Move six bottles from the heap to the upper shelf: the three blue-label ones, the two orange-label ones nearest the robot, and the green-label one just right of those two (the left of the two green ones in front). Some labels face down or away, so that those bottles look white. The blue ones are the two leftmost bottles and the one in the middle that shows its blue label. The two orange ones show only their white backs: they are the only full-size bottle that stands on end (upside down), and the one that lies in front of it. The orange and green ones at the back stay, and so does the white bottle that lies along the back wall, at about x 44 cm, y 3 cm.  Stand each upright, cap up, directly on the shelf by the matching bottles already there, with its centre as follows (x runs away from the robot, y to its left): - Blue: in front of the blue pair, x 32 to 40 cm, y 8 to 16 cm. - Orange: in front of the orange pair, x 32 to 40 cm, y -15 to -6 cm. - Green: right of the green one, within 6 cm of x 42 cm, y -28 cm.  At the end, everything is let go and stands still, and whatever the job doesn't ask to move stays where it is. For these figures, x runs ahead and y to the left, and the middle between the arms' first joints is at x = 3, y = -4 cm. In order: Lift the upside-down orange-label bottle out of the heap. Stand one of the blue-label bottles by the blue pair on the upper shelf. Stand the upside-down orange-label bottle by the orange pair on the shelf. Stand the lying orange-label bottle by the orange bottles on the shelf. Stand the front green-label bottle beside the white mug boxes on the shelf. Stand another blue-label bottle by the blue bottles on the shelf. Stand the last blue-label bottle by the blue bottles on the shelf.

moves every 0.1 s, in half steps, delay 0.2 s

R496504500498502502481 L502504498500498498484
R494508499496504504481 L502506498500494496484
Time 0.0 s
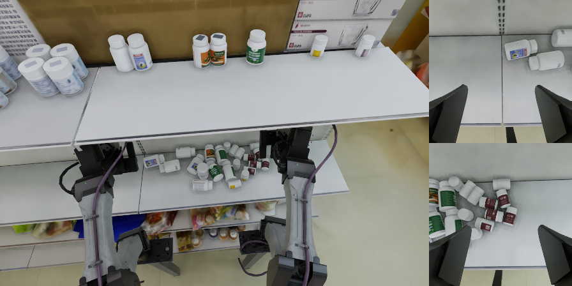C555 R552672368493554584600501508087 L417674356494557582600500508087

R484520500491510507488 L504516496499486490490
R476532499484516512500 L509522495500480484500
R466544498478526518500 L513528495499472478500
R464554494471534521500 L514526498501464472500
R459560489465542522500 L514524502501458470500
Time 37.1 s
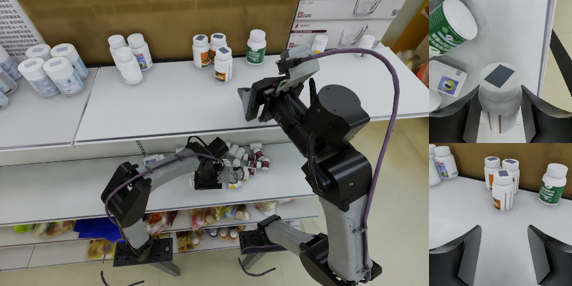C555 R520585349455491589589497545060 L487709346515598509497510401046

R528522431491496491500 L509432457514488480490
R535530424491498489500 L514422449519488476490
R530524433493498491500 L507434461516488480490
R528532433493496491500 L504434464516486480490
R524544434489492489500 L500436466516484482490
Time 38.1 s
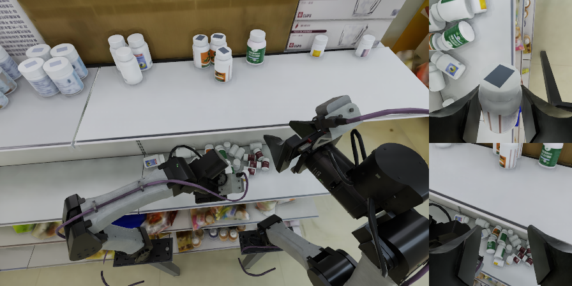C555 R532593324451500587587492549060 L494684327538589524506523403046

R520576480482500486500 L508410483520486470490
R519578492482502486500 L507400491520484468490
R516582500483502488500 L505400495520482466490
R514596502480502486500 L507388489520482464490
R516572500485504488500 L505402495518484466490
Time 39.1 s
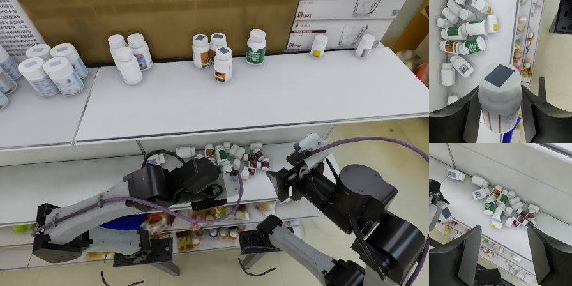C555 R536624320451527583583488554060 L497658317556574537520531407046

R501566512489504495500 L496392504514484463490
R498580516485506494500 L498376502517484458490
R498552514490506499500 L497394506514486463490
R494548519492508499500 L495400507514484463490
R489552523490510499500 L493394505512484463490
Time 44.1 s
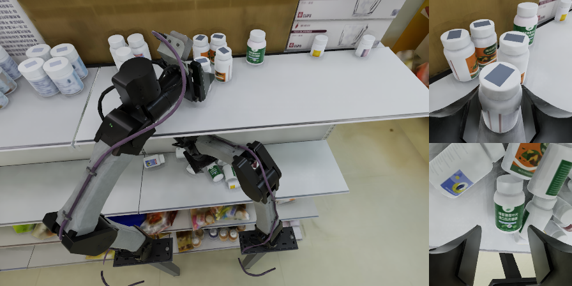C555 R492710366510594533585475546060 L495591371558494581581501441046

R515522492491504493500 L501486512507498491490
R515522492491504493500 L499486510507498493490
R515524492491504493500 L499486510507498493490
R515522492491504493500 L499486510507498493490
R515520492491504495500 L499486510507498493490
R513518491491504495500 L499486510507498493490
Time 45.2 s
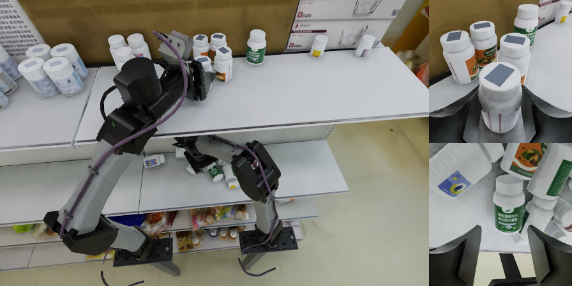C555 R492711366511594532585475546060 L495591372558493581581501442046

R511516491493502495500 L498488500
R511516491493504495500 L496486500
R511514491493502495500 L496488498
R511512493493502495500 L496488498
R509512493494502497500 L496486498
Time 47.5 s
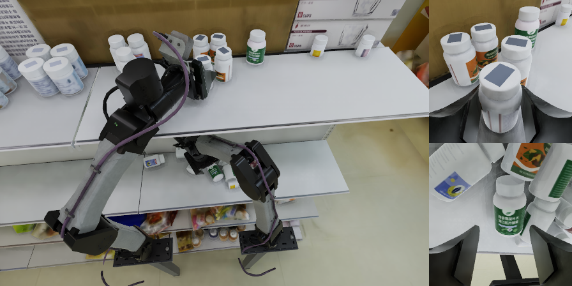C555 R493714366511594531585475546065 L496591373558491581581500442046

R508562517500498502500 L495492493502500498515
R504554515 L495492493502498498514
R505546513498498500500 L493490493
R505538507 L493486491
R507534505 L493486491
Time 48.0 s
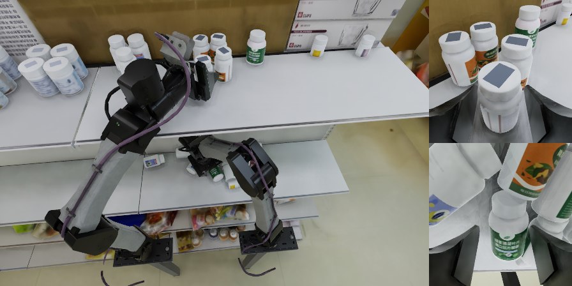C555 R495723369510594532585475546065 L496592374558491581581500442060

R508528501496500498500 L488484484
R508524499 L481482476
R508520499496500498487 L463474451
R508518499496500498487 L448464427
R508518499496500498460 L432460408504500498500
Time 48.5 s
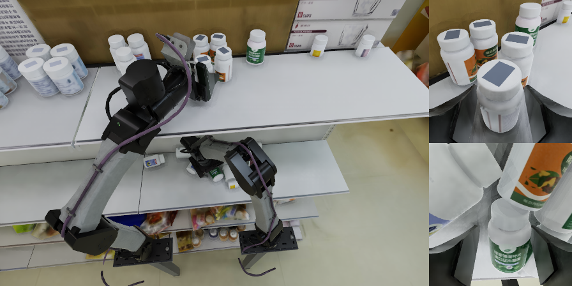C555 R496727369510594532585475546064 L496593374558492581581500442060

R508516497496500498460 L427462401504502500500
R508516497496500498460 L431476405502502504500
R508516497496500498460 L453494436499502508500
R508516497496500498460 L459504439497504512500
R508516497 L455508434498506514500
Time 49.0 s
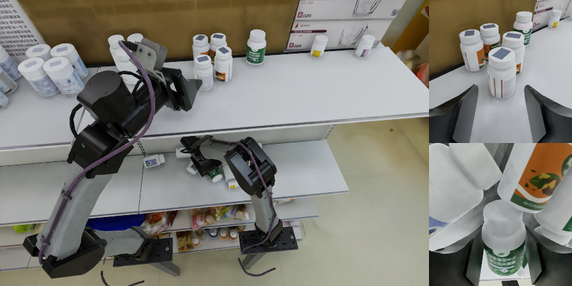C555 R496727370510594532585475546049 L485585359558487581581500442060

R508516497 L443502417500506516500
R508514497 L449490420505506513500
R509510493495500495490 L448486411509508513500
R511506491495500495490 L448490411508508515500
R512502487493502493490 L445498405506508519500
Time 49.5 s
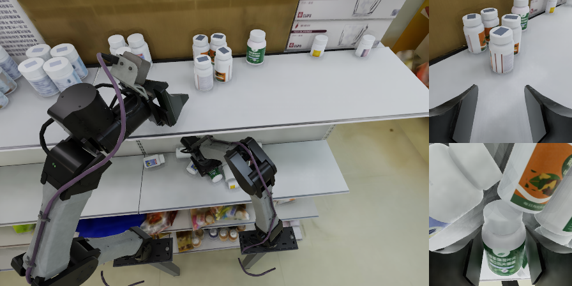C555 R496727370509594532585476546049 L478587349560493580580503440060

R512502487493502493490 L455496418506508515500
R512488481491502491490 L456500414506508515500
R515476474491504491490 L456508412506508517500
R518464468487504488490 L451508400506508519500
R518462466487504488490 L459508419506506517500
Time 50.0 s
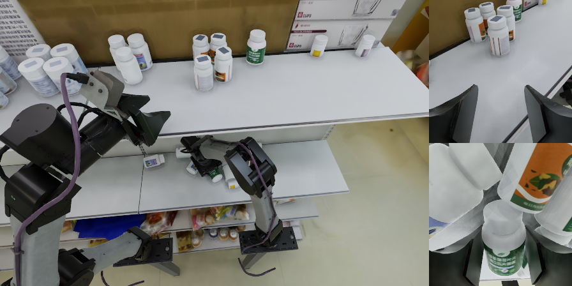C555 R496727370509594532585476547049 L469587336562495578578509438060

R510440467493504491490 L459518419506506519500
R499420472 L459532417503506523500
R491398475504502500490 L454540408503506525500
R490400479508502503490 L461528419506504521500
R500390470515500508490 L468544426503506523500
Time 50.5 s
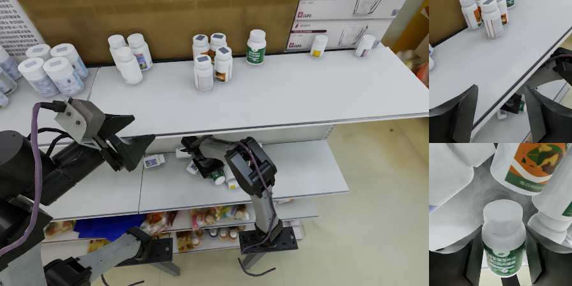C555 R499725366515596525584474547049 L463590324564499577576517437060

R513386459521500511490 L471562434501506526500
R526382449523498513490 L473582436499506530500
R527406455517500506490 L478568449499506526500
R535416456519500506490 L480572465499504526500
R546424453521500507490 L484578478499502528500
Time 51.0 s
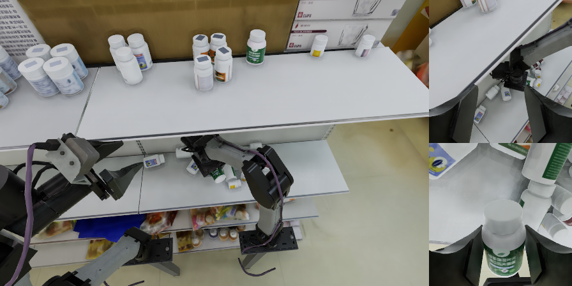C555 R499710361507594534586477546049 L457599313564508576573526436060

R557418444525498509490 L484596484496500532500
R541420462525498511490 L484568482499502524500
R540422466527498511490 L488566484501504524500
R549430461525498509490 L487570490501504524500
R560428453525496507490 L486586498501502526500
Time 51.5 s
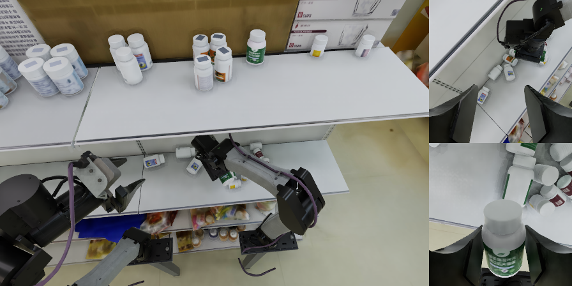C555 R506699354499590545587479544049 L454615313561521577569533436060

R548432465523496507490 L489560495504502521500
R550432466523496507490 L486554502506500521500
R557438462522496505490 L487554509505502523500
R570432454524496505490 L488572513503502525500
R559440463522496505490 L489546511508502519500
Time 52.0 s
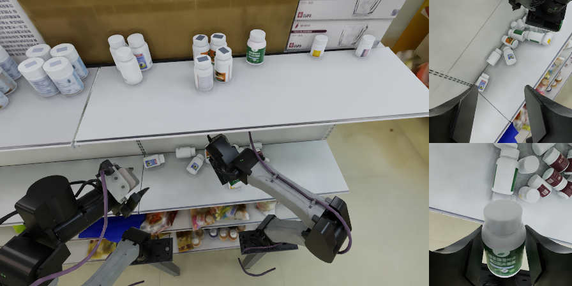C555 R514690348492583555588480543049 L453631314557534575565538434060

R559440463522496505490 L486542514510500519500
R563444463522498503490 L488542521512502520500
R571436458526500505490 L485560526507502523500
R560444465524500505490 L485540522510500519500
R560438465524500505490 L483536526510500521500
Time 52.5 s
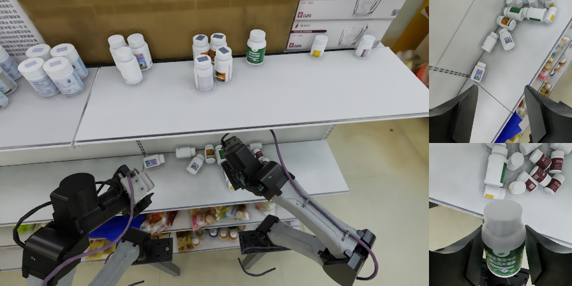C555 R522680341484574565588481544049 L452647318553545571559541430060

R558430467525500507490 L482540532512500521500
R563416463529502509490 L481556538507500525500
R550420470529502511490 L487540529510500521500
R548414467529500511490 L486534533510502521500
R550414466529502511490 L483536540510502521500
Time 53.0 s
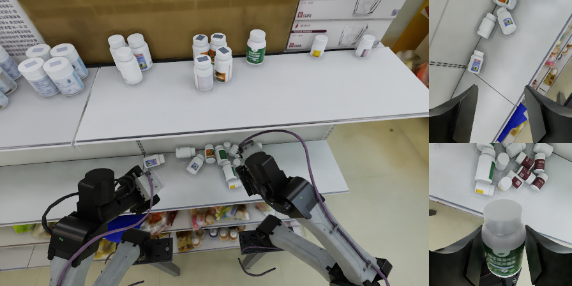C555 R531671336480565573589480542049 L450661324546556569555544428060

R555402460533502514490 L476550550505498525500
R550414466531502514490 L483536540504500521500
R546414465531502512490 L486534549501504522500
R544414465529502509490 L483534558501504524500
R541400458533500514490 L478548568497502528500
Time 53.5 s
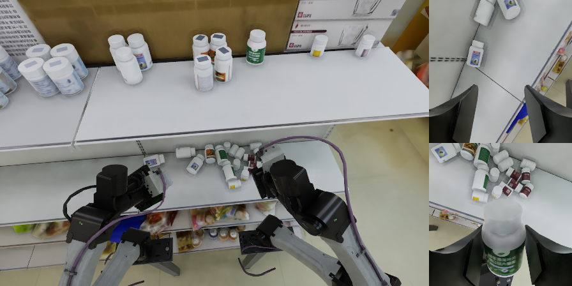C555 R538658331476553581590481539049 L447672330539563567550547427060

R523412458531490514490 L482534554499504522500
R521412460529492513490 L477528558501504522500
R521410460527494513490 L474526563501504522500
R523394460530496516490 L471536573497504526500
R518412468527498513490 L477530558497506522500
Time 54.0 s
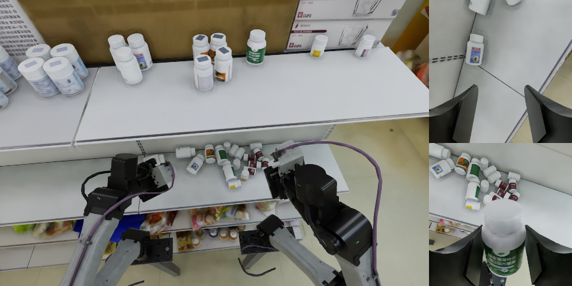C555 R544646328477541588592479533049 L444682340531572562544547423060

R513418473523500511490 L473526559497506522500
R509416477523500509490 L470524563499506522500
R509396477527500511490 L465530574495506524500
R507412479525498511490 L473520561498506520500
R505410476525498511490 L472512565502506520500
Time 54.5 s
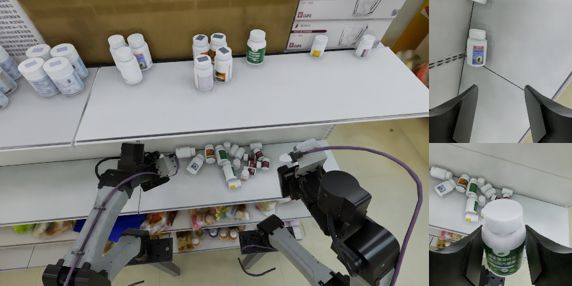C555 R547631324478529593594480528049 L440693351523581554538544418060

R503406478525500511490 L471500575506506521500
R503388478529500511490 L466508587501506522500
R500412480525498511490 L470504571502504518500
R501414478527498509490 L475504561504504517500
R501408478529500511490 L477504558504506517500
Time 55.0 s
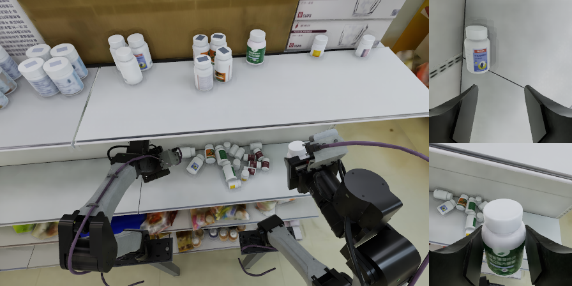C555 R547615324480517596596482523049 L435703362515588545532539414060

R501384478535502512490 L476514564502506516500
R498404480529498511490 L478508552502504514500
R494404485531498512490 L483504544505504511500
R493398489533500512490 L487500541507504509500
R493380491539502515490 L487506541507504507500
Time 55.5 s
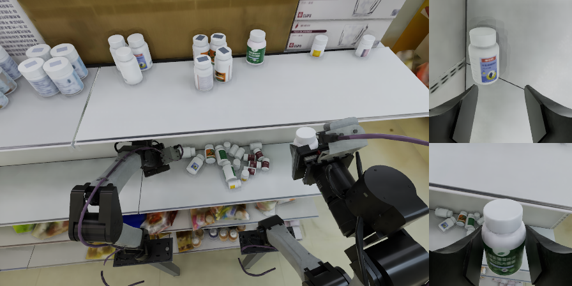C555 R547602324483508598597483518049 L432710369510590542529537412060

R493394487535500512490 L488504533505504507500
R490398501537498512490 L491498527505504507500
R488396513539500515490 L493496523505504507500
R489384525543502515490 L493498521503502506500
R490394513539500515490 L492498515503502506500
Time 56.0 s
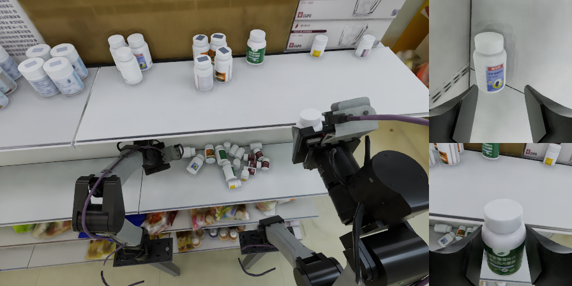C555 R546591328488499599598485512049 L431714373510590543528539412060

R489402521539496515490 L495494511502502504500
R489410527538496517490 L495492509
R491410539538500517490 L495492505
R493418527534500516490 L493492505
R494426538533500514490 L493492505
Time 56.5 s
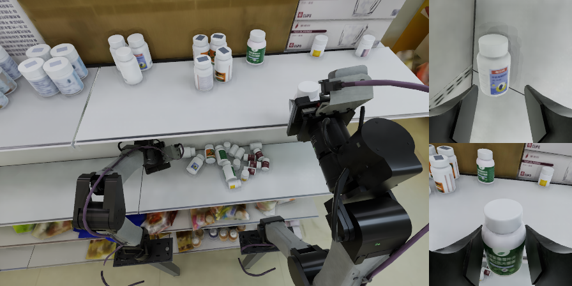C555 R545582339491491599599487507049 L431714375509589544528540413060

R491434543531496514490 L493492505
R490436549533496514490 L493492505
R493434529533496514490 L493492505
R488436533533494512490 L495492505
R492436533535496512490 L495494505
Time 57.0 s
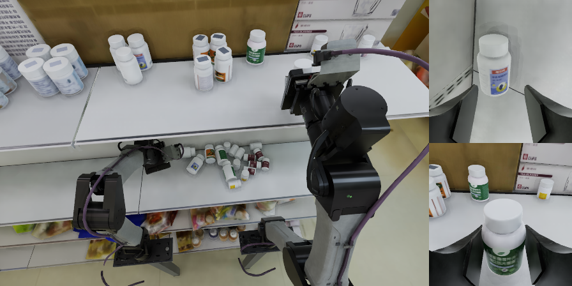C555 R545581354496488599600491503049 L431714375509589544528541413060

R495436542535498512490 L498496502
R496444550533498512490
R498446554533498514490
R499446540531498512490
R498446534531496512490
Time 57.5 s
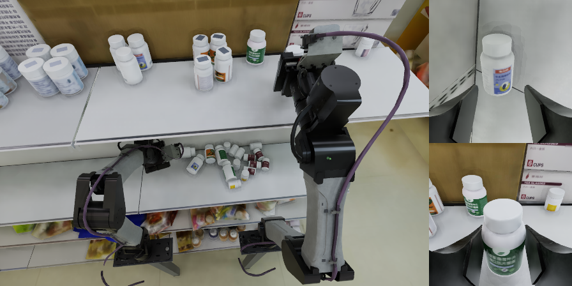C555 R544583370497486599600494502049 L431714376509589545527541413060

R498450534529496509490
R495442509531494510490
R493448507527494509490 L498500496
R493452505523494509490 L499502494
R492452499521496507490 L500502496
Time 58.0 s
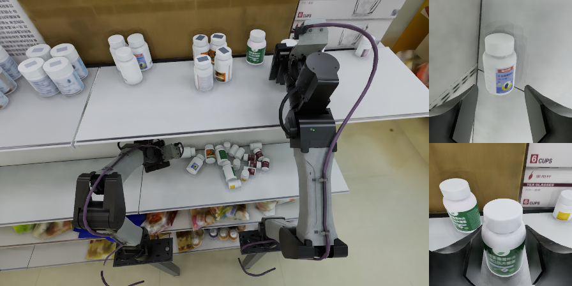C555 R546589386499487599600497500049 L431713376508589545527542413060

R492460497517496506490 L500502496
R491466491515496506490
R491472491511496505490
R491474491509496505490
R491480491507496505490
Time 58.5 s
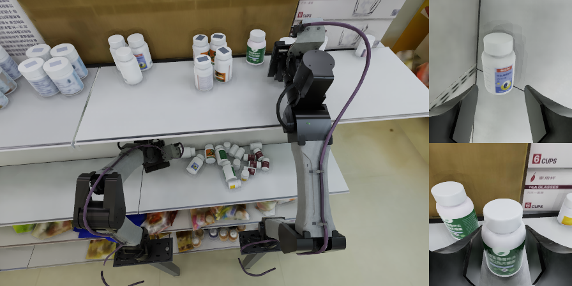C555 R546591390499486599600498500049 L431713376508589545526541413060

R491484491505496505490
R491490493504496504490
R491494495504496504490
R491498495502496504490
R493500495500496504490
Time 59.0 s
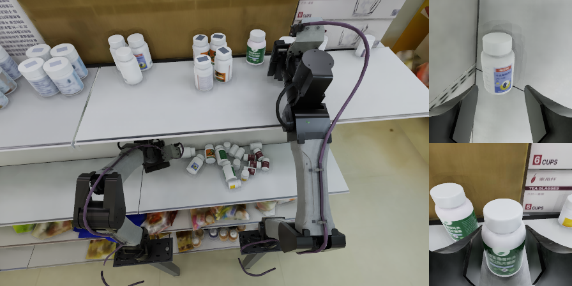C555 R546591391499486599600498500049 L431714376508589544526541413060

R491500495500496504490
R491500493500496504490
R491500493500496504490
R491500493500496504490
R491500493500496504490
R491500493500496504490
R491500493500496504490
R493500493500496504490
R493500493
R495500493
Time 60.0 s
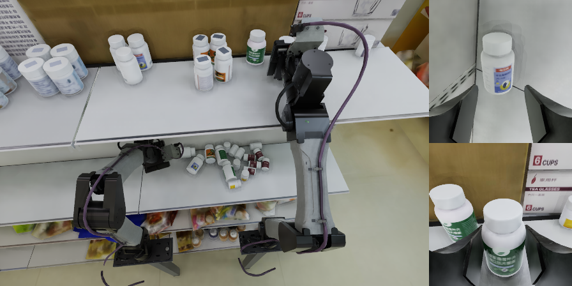C555 R546591391499485599600499501049 L431714376508589544526541413060

R493500493
R495500493
R495500493
R495500493
R495500493 L499504510504500500506
R495498493 L500506520506500501506
R495498495502496502490 L498522532508500501500
R493498495 L497534542510500501500
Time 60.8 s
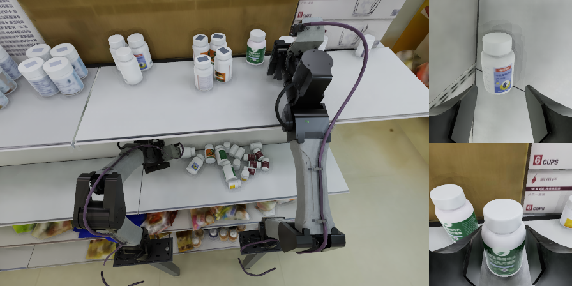C555 R546591391499485599600499501049 L431714376508589544526541413064

R492500497 L497540542510500501500
R495500495 L498540538510500501500
R495500493500498500515 L496536532508500501500
R495500493500498500515 L495536526506500501500
R495500493500498500514 L496532518
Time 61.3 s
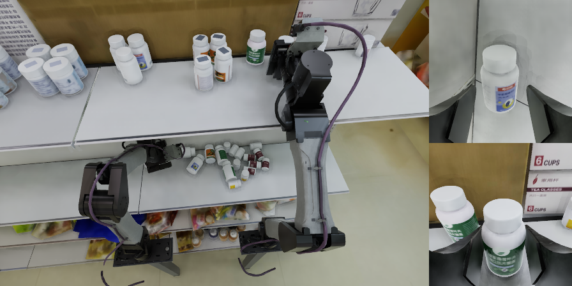C555 R545591392499484599600500501049 L431721380508589544526541413065

R497490490 L496528514
R498478486506498499500 L495522509504500500500
R498476486508500499500 L495520505
R498478482506500499500 L496516504502500500486
R499480476504500498500 L494514501500500500486
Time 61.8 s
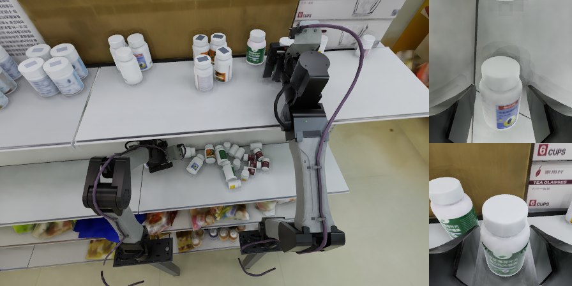C555 R545594393498488599600500502063 L431725383508589545526541413065

R502472448 L494514499500500500491
R503464422506500499500 L496510502
R502448394510500501500 L496508502502500500460
R500434377512500501500 L496508502502500500460
R498432377512500501500 L496508502502500500460
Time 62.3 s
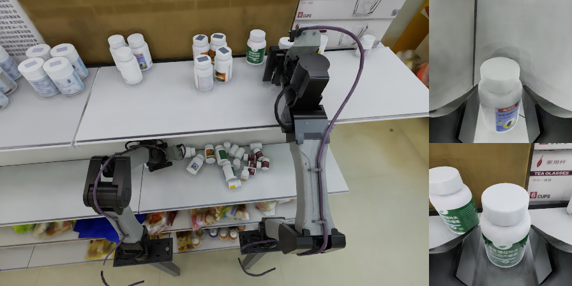C555 R545596390498492600600500502063 L431726383508589544527541413051

R498432379509500505500 L496508502502500500460
R500438381505502507500 L496508502502500502460
R500444379503500508500 L496508502
R501456403503502506500 L496508500
R505470402503504506500 L498504496
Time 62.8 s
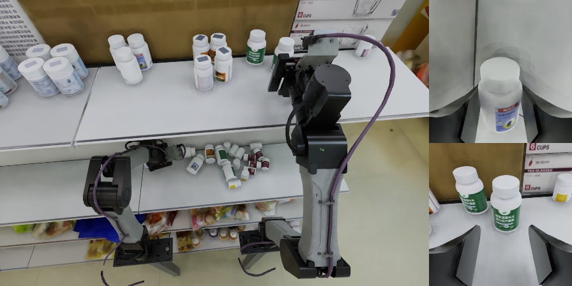C555 R545588372497491600600503503063 L430726383508589545527542413049

R506480396501504508500 L499500490498500500490
R508478384501504510500 L500496486
R510470398505504509500 L500496486
R512478397505504509500 L499484476494500501490
R512494395501504510500 L500474466492500501490
